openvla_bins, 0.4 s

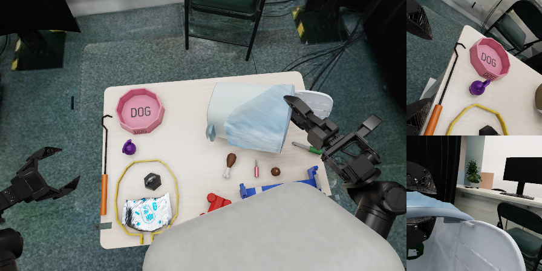R 245 -98 753, -55 -69 47, 24 41 88, 36. L -412 84 805, 39 -37 84, 50 86 14, 92. Camera 914, 0 -31 -95

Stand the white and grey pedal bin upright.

99 116 110 126 154 119 95 131 131 129 130 116 161 255
